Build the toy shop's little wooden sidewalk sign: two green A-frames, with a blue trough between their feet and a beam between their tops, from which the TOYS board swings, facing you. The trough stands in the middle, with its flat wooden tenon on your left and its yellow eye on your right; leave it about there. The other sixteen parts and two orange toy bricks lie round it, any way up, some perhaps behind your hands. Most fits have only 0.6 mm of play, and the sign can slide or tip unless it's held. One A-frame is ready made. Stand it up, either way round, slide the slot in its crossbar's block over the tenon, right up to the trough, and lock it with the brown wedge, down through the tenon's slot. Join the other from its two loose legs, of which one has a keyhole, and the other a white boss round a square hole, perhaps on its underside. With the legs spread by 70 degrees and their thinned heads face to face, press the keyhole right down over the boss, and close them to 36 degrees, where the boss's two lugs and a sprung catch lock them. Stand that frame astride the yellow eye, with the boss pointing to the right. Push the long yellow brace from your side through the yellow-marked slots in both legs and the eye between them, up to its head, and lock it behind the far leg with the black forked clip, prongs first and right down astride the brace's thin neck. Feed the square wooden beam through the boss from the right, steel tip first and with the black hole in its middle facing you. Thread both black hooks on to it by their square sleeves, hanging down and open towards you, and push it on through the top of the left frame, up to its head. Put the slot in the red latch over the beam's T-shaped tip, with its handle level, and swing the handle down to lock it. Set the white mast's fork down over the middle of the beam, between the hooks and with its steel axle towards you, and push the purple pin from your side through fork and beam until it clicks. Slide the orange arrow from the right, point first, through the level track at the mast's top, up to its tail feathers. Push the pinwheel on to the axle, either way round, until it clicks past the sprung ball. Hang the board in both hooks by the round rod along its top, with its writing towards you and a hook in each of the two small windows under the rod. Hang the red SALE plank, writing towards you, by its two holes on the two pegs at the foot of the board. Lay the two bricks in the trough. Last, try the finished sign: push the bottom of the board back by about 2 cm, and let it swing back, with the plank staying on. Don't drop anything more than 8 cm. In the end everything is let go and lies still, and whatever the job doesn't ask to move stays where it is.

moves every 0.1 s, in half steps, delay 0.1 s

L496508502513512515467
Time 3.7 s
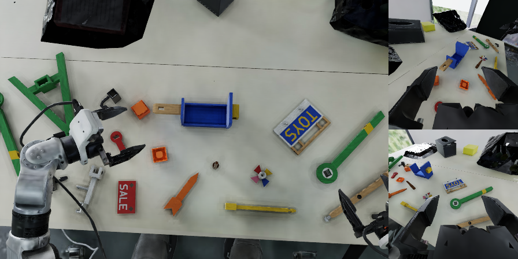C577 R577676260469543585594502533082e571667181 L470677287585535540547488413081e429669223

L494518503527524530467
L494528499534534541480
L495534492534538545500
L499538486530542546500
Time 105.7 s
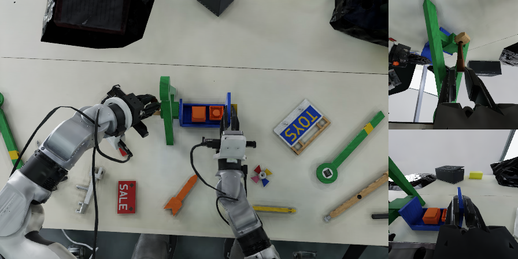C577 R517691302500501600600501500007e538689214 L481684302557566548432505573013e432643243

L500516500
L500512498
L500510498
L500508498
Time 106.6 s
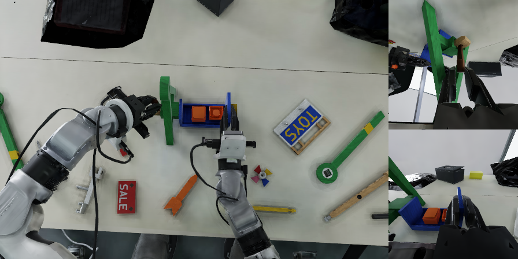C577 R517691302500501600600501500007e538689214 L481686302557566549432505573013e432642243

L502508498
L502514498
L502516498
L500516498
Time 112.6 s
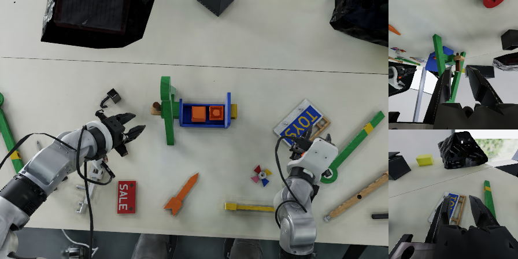C577 R569692289546533582586503450033e546689207 L471689293556566549431506572027e426639234

R594538454470542523500
R559532469478530520500e491496537
R538530477481520514500
R523518482488510505500
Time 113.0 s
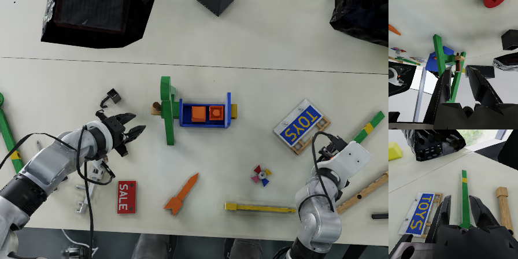C577 R583697283557549566574505433033e546688212 L471689293556566549431506572027e426639234

R515508491494504501500
R509504493
R508502495
R508502495
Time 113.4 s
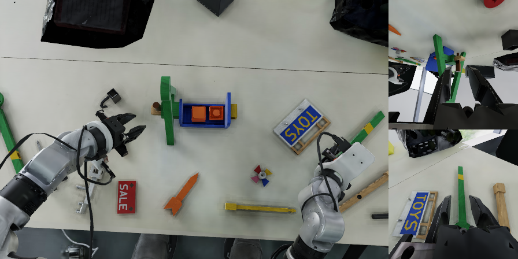C577 R584698282558552563572504431033e546688213 L471689293557566549431506572027e426639234

R508502495
R504502498
hold
hold
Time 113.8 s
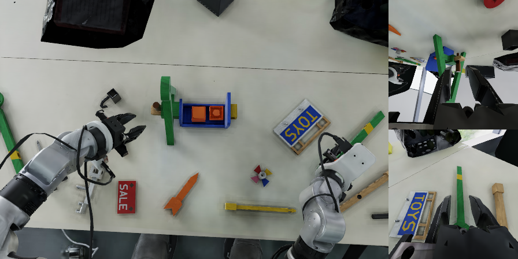C577 R585699281558552562572503430033e546688212 L471689293556566549431506572027e426639234

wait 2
R508512503
R517524507498502498500
R519530512
R517528513
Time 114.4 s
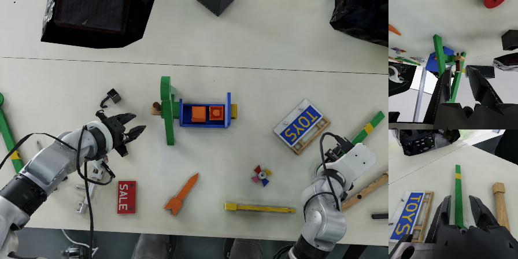C577 R587701281559553561571502429033e547688212 L471689293556566549431506572027e426639234

R511520515
R507508511
R505506510
R505506510
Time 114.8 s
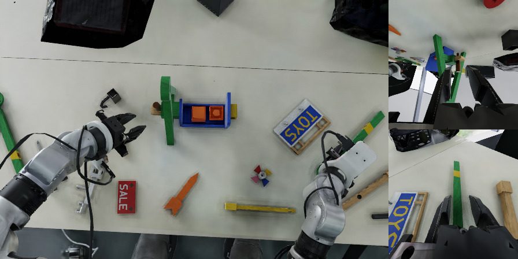C577 R589705283559553560570502429033e548688213 L471689293556566549431506572027e426639234

R507508511
R507510511
R509510511
R507506509
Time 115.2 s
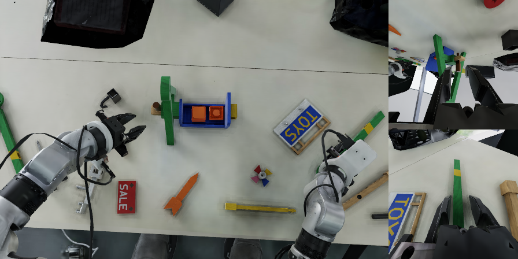C577 R590708284559553560570502429033e548688213 L471689293556566549431506572027e426639234

R503502506
hold
hold
hold
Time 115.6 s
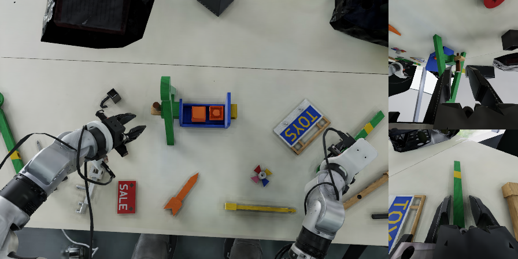C577 R591708285560552561570502429033e549687214 L471689293556566549431506572027e426639234

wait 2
R500502498500500500466
R500502498500500500466
R500502498500500500480
R500504498498500500485
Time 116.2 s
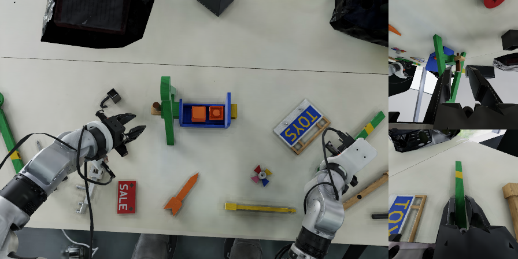C577 R591707286559552562571502430016e549687214 L471689293556566549431506572027e426639234

R500504498498500500485
R500502498498500500485
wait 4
R498488498 L510500503490490481506
R495474494 L521500508481480462506
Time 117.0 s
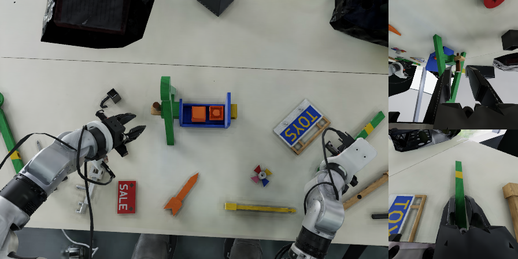C577 R591707285559552561571502430016e549687214 L471689293557566549431507572028e426639234

R489456491 L525494514475472446500
R485442489 L522486520477468442500
R492448497508502499490 L514484521479466442500
R496466502508500499490 L510482519479466440500
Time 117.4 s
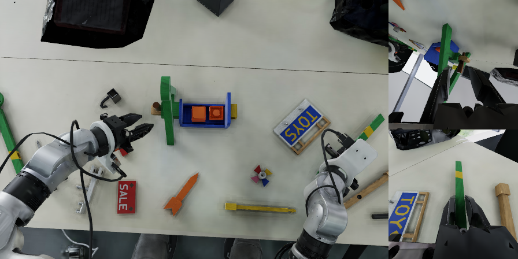C577 R589703283559555560571499430016e548688214 L475690294567556549427537558031e426642235

R501480508508500499490 L501480516479464442500
R501482510508500499490 L495480514479464442500
R503482510508502499490 L485480513481462441500
R503482510508500499490 L477480514483460443500
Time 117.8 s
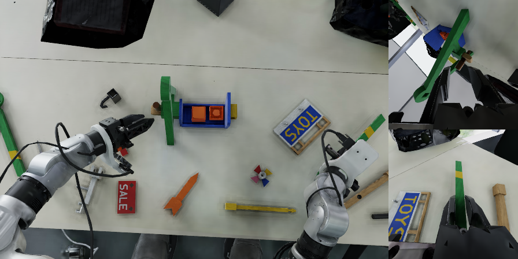C577 R588702282559555560571500430016e548688214 L475689295572541556435567535031e426645234

R503484506508500499490 L469476515485458443500
R500490504 L459474516485456445500
R500494502 L451474516487456447500
L445474517487454449500
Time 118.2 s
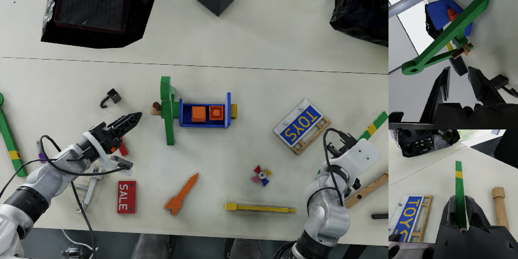C577 R589700283559552561571502430016e548687214 L469687297567525570454588512031e424647231

L433472520491452449500
L426472523494450450500
L416474527496448452500
L408474530496446454500
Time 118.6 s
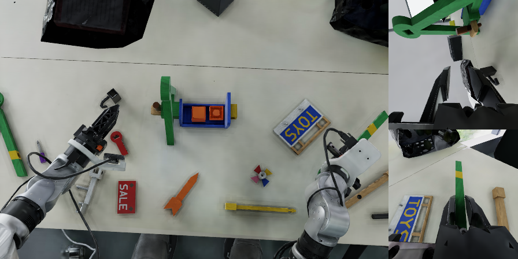C577 R589700283559552561571502430016e548687214 L458685300551512585481598497031e423648228

L398476529498444456500
L390478528500442458500
L385482522502442458500
L381486518502442458500
